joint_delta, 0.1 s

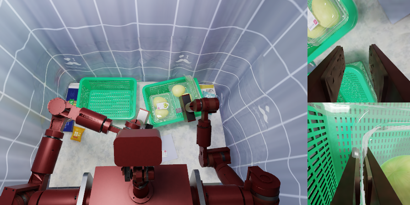R joints 151 -98 -92 -89 -3 112 -99, 443 -220 73, 25 7 -96, 94 21 26, 2. L joints -26 102 5 -100 -75 83 -2, 332 2 188, 27 -12 -96, -89 35 -29, 22. Camera 70 -26 1187, 35 -2 -94, -2 -100 2

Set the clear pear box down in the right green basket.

R489503498509503481504498 L500500500500500500500499
